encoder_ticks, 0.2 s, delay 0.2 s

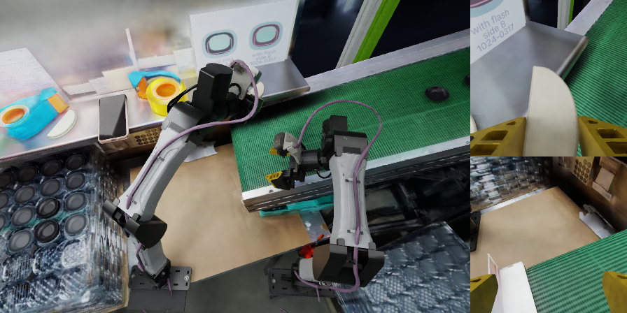R joints -6 85 93 -91 -61 -81, 262 -114 318, 16 86 -49, 98 -18 0, 78. L joints -33 103 126 -48 5 3, 413 -52 422, 71 -56 -43, -63 -78 -1, 37. Camera -90 -33 927, 52 3 -85, 3 -100 -2
1979,3009,3103,1015,1359,1121,78,1676,3224,3482,1500,2109,2085,37

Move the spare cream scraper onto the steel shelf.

1979,3009,3103,1015,1359,1121,78,1658,3388,3656,1502,1948,2011,31
